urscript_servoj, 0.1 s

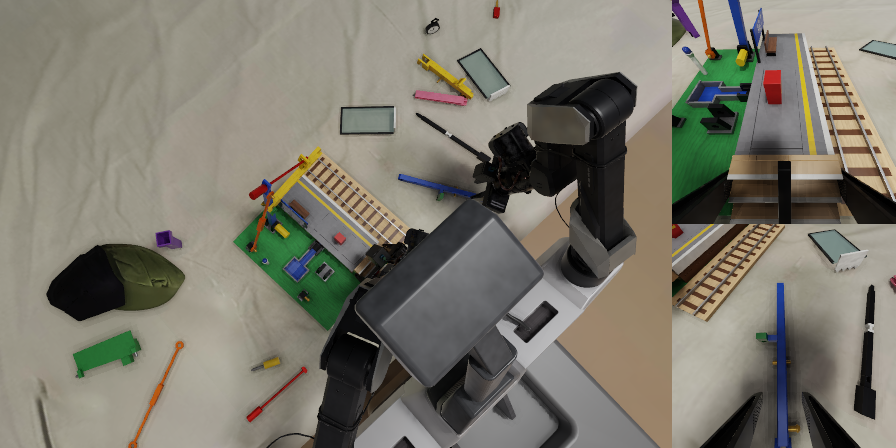R joints -7 109 -3 -51 14 -35, 216 -323 57, 29 17 -94, 53 -85 0, 33. L joints -64 142 -84 9 45 -61, 253 -43 37, 50 5 -86, 10 -100 0, 80. Camera 207 104 1060, 15 -14 -98, -67 -74 0
servoj([-0.1262, 1.8966, -0.0495, -0.8883, 0.2517, -0.6159]) # right
rq_move(164) # right
servoj([-1.1256, 2.4846, -1.4657, 0.1584, 0.7839, -1.0698]) # left
rq_move(39) # left

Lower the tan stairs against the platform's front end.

servoj([-1.1228, 2.5031, -1.4853, 0.1610, 0.7857, -1.0672]) # left
rq_move(151) # left
